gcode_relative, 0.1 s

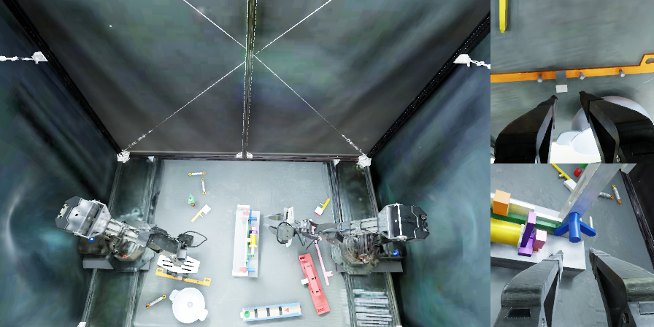R 87 -91 114, 28 87 -41, 86 -4 51, 24. L -119 245 50, -26 4 -97, -17 -98 1, 21. Camera -219 19 1244, 45 -2 -89, 1 -100 2

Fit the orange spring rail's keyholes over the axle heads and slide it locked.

T1 G91 G1 X0.0 Y0.0 Z0.0 A0.0 B0.0 C0.0 S24.0
T2 G91 G1 X0.3 Y0.3 Z0.3 A0.0 B0.0 C0.0 S20.1
